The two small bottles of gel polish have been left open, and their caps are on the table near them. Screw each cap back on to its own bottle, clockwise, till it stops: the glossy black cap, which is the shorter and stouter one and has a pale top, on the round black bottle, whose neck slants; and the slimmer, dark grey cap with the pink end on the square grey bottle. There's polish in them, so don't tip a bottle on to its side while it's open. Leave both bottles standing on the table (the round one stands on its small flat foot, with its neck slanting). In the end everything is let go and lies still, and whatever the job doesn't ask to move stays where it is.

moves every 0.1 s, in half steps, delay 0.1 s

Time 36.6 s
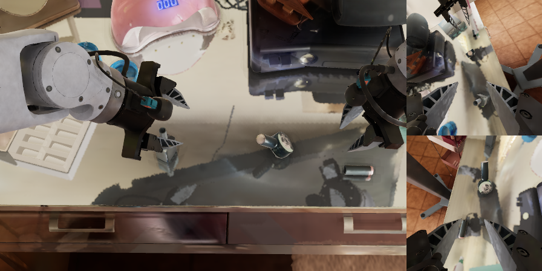C561 R557701351465593494489503599043e606617287 L487687351558578522485536408054e405590292

R551494479503518486500 L487502489496478492500
R541514480503514490500 L487502489496478492500
R543538478505514490500 L482502491498472492500
R537538476502512492500 L487504487498478492500
R519520483498506498500 L487504487497476490500
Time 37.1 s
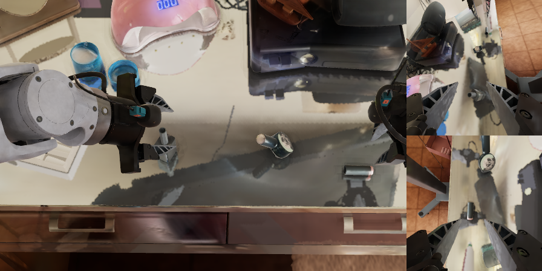C561 R568706346474597501504499600043e612616280 L483687349558574533509535407054e397595285

R504506494 L480506491497468488500
L479508487497464484500
L481510487497464482500
L483512487495466482500
L485512487495466480500
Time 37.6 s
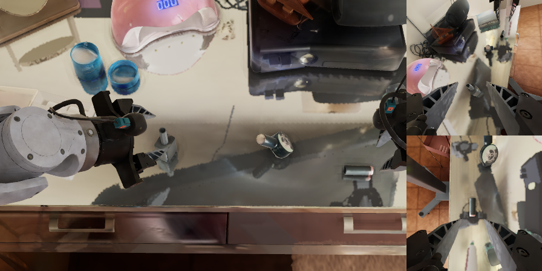C561 R569707346474597501504500600043e613616278 L477689348555567550542529414054e390602277

L487512489497466478500
L491514489497468478500
L492516492497468478500
L494516494497470476500
L496516496497472476500
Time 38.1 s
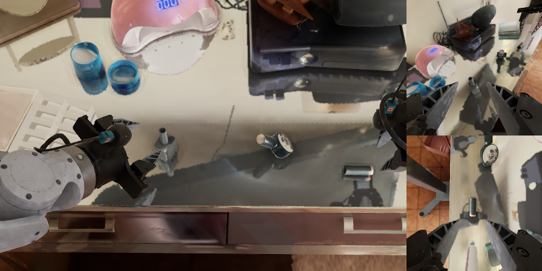C561 R569707346474597501504500600043e613616278 L474691348550557566571517432054e386610273

L498516498497476480500
L502512498499484486500
L506510498499486486500
L506510500499484484500
L506512500499484484500
